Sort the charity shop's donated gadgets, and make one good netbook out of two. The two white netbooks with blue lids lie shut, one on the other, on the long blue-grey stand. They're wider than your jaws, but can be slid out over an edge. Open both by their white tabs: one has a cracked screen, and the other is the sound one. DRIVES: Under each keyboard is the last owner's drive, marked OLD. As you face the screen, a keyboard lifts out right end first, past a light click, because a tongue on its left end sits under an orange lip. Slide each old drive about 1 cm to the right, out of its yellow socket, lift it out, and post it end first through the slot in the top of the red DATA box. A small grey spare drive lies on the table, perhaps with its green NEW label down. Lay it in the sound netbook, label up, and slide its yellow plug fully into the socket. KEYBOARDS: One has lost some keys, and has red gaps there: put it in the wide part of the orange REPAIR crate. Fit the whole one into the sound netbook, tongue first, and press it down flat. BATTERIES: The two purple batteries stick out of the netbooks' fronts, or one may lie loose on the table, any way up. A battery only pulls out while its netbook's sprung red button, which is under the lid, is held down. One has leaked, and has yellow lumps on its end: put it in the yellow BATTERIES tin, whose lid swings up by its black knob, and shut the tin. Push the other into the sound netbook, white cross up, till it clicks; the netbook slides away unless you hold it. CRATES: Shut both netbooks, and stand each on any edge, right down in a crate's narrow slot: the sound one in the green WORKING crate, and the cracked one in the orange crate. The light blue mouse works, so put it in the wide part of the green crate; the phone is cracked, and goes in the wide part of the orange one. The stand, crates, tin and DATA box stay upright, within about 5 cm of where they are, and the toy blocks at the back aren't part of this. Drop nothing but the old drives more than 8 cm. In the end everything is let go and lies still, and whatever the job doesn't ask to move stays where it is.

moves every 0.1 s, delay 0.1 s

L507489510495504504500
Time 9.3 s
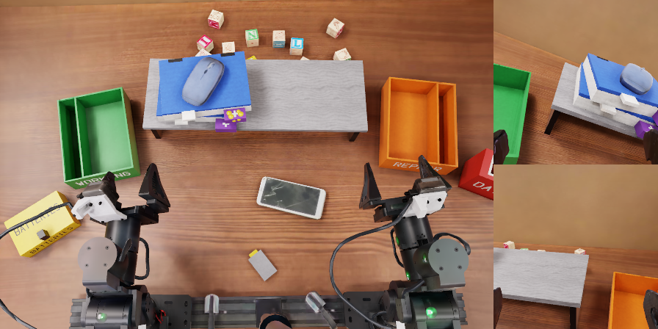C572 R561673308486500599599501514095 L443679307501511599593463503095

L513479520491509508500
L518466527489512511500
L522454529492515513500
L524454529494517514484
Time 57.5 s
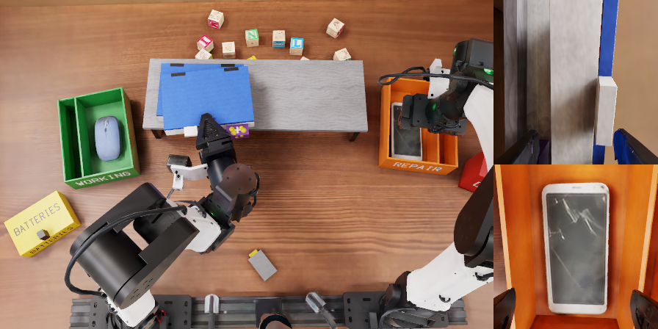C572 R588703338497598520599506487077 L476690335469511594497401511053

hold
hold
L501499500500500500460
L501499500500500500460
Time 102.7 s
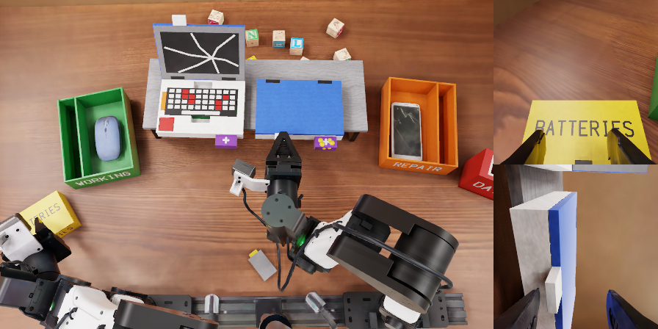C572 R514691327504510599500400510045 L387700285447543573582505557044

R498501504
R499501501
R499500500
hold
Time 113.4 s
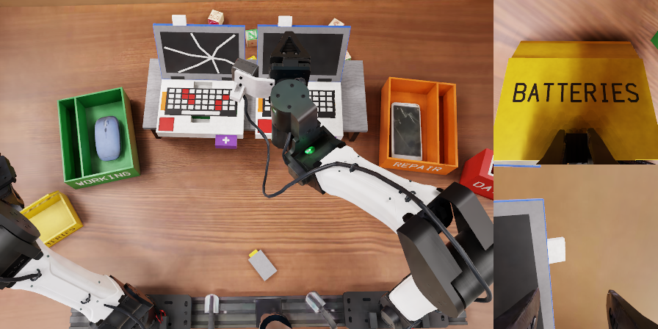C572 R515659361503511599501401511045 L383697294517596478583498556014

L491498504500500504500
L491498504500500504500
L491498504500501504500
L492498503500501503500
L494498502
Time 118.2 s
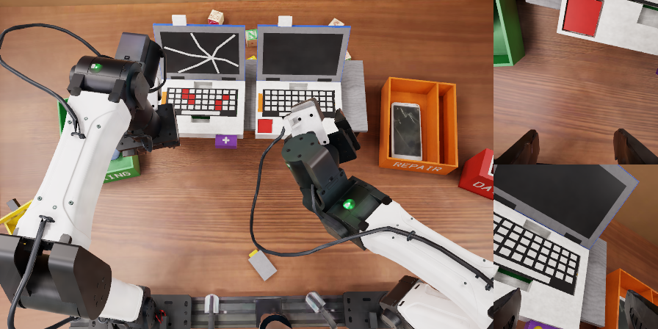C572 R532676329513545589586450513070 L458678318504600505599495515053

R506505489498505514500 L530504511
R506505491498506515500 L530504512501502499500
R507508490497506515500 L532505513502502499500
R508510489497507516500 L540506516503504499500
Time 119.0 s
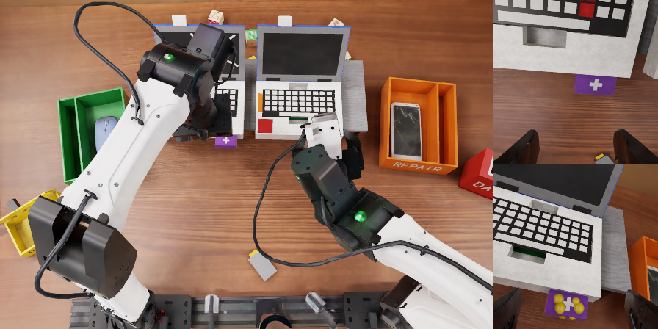C572 R534682323508552585596474507070 L481679325507599510600492504053

R508509498497506513500 L527510511502503501500
R507509499498507514500 L527509512502503501500
R507511500498507515500 L530508514503503501500
R508514501497507515500 L536510516503504501500
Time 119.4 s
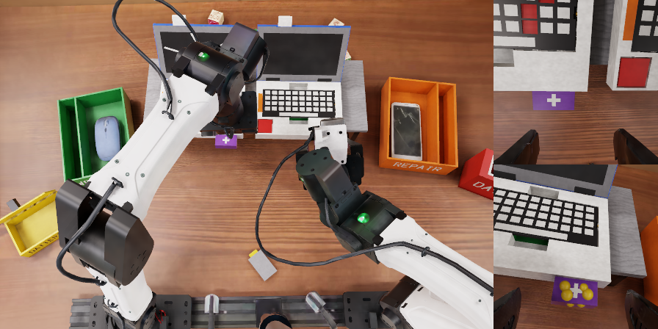C572 R534686322505556582599486504070 L492681329509599513600492498053

R507511501498506513500 L528511512501503502500
R505506501499505509500 L523511511501503502500
R504503501499504505500 L519509511502502501500
R505500501500503503500 L518508510502502501500
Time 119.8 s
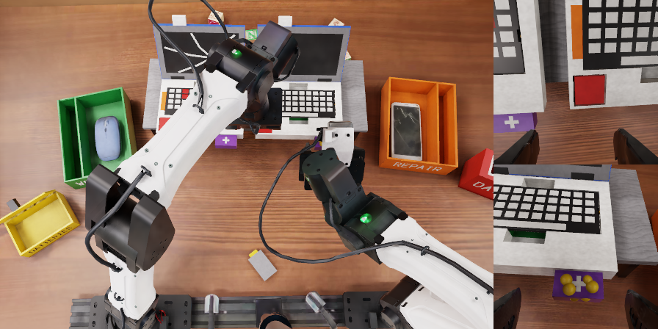C572 R535689322502559581600496500070 L503683332510598515599492492053

R506500502500503502500 L516508509
R506500502500503502500 L513508508501501502500
R506500502500503502500 L511508507
R505500501 L509508506500501502500
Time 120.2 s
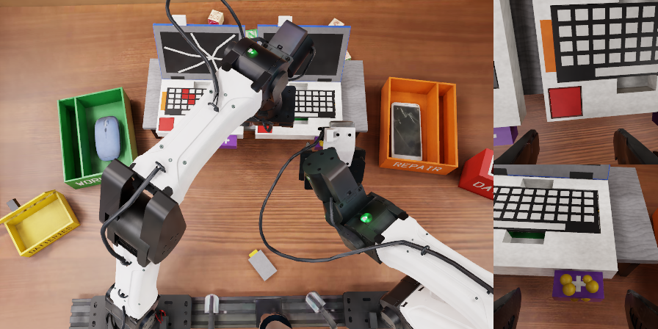C572 R535690322502559581600498499070 L508684334510598517599491490053

R503499500 L507508505
R502499500 L506509504500501502500
L507509504
L505509504
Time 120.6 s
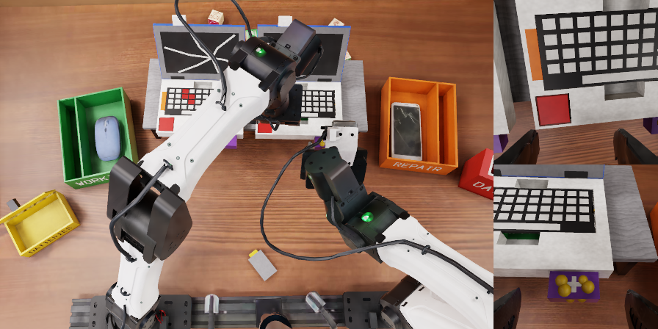C572 R536690322503559581600499498070 L511684335511598518599491488053

L503508504
L500508503
L500507502
L499507502
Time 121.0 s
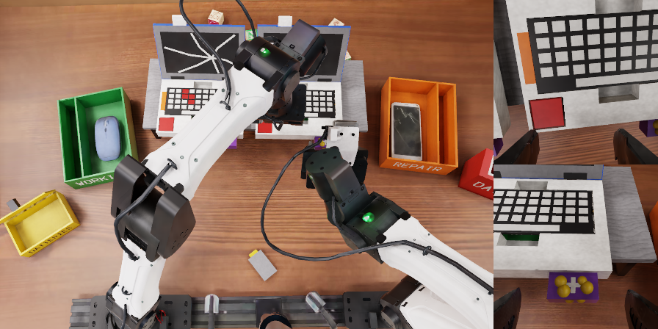C572 R536689322502559581600499497070 L512684335511598519599491488053

L499507502
L499507501
L499505501
hold
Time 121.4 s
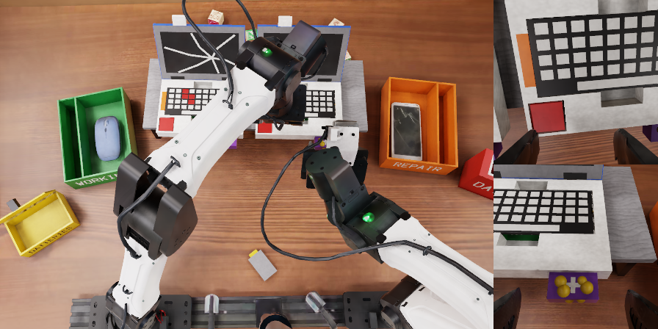C572 R536689322502559581600499497070 L512686336510598518599492488053

hold
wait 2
R500506503 L501508500499501501500
R500512506 L502517501498501502500
R500519508 L503523501497501503500
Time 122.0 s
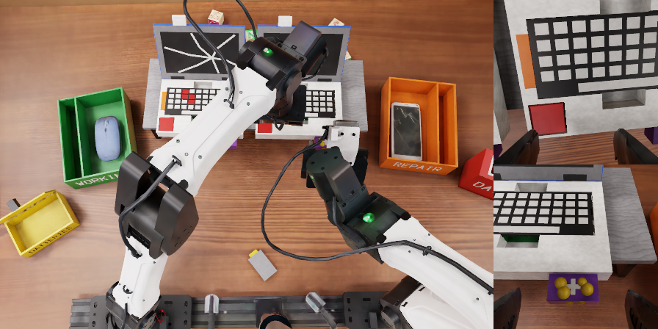C572 R536689323502557582600501497070 L512687336509598517599493488053

R500524507498499499500 L503524501497501502500
R499519504498498498500 L502517500
R499516503498498498500 L500513498498501501500
R499514504498498498500 L498513496497501502500
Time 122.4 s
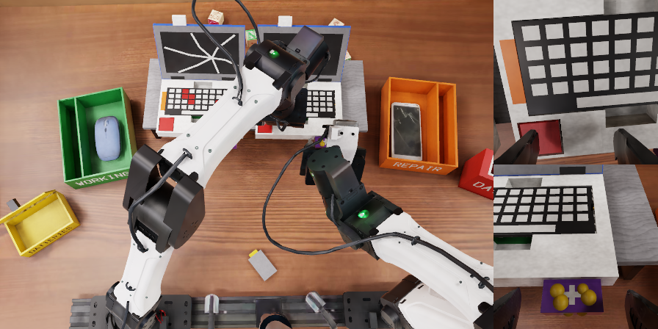C572 R537694325502557582600503496070 L513692337507598516599495488053

R499515504498498497500 L498514495497500502500
R499515503498498497500 L498515495497500502500
R499511502498498497500 L497515494496501502500
R500508500498499497500 L497517494496501503500
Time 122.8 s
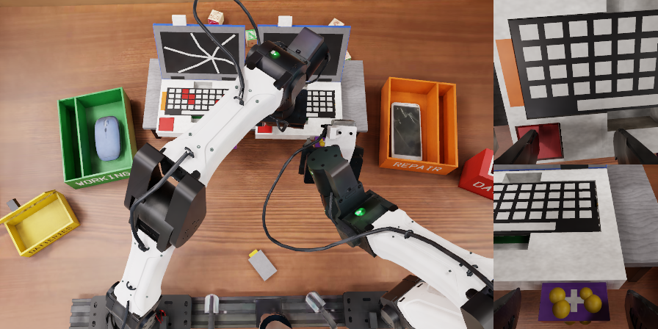C572 R536697327501557582600504496070 L513693337506599515599495488053

R499506500498499497500 L497519494496501503500
R499505500499499497500 L497516494496501503500
R499505500499499498500 L497516494496501503500
R499505500499499498500 L497516494496500502500
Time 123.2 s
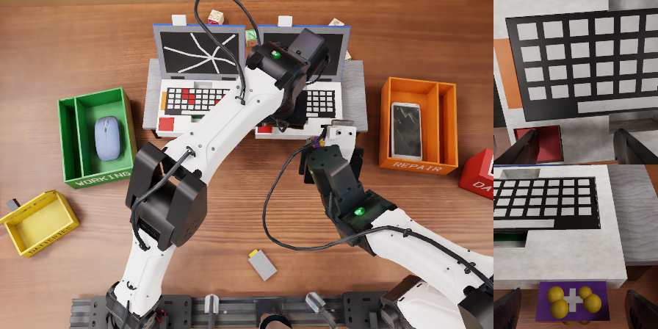C572 R536698327501557582600503496070 L513694337506599514599496488053

R499504500 L497515494496500502500
L497515494496501502500
L497514494496501502500
L497514494496500502500
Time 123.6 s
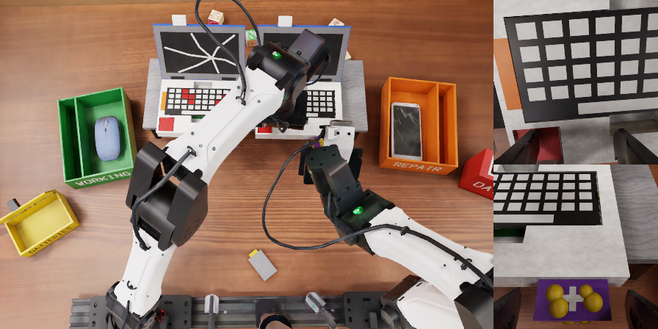C572 R536699327502558581600502497070 L513695337506599514599496488053

L497513494496500502500
R500500500500500500460 L497513494496500502500
R500500500500500500460 L497513494496500502500
R500500500500500500460 L497513494496500502500
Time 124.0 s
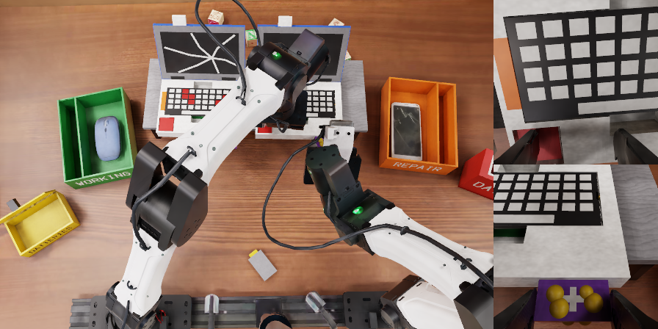C572 R536699327502558581600501497046 L513695336506599514599496488053

R500500500500500500460 L498512495497500502500
R500500500500500500460 L498512495497500502500
R500499500500500500460 L497512495497500502500
R500500493 L498512495497500502500
